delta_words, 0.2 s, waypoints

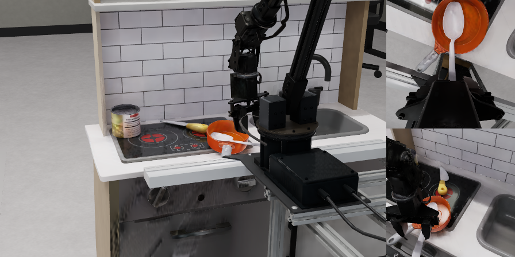R 108 336 916, 7 99 -8, 78 0 63, 37. Camera 414, 0 35 94, 100 0 0

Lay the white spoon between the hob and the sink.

R right 3 down 23 near 4 tipright 1 close 1
